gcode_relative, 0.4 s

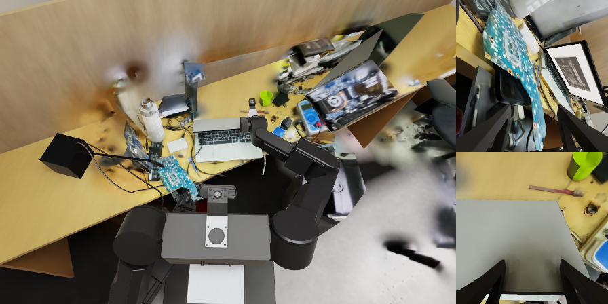R 555 -124 159, 55 8 -83, 13 -99 -1, 60. L 246 155 43, 99 4 -16, 16 -52 84, 50. Camera -149 -18 1205, 47 -1 -88, 2 -100 2

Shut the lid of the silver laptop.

T1 G91 G1 X-28.8 Y-4.1 Z-53.6 A-0.3 B2.2 C-0.4 S60.4
T2 G91 G1 X31.7 Y-4.8 Z15.2 A21.8 B3.8 C-0.2 S54.4
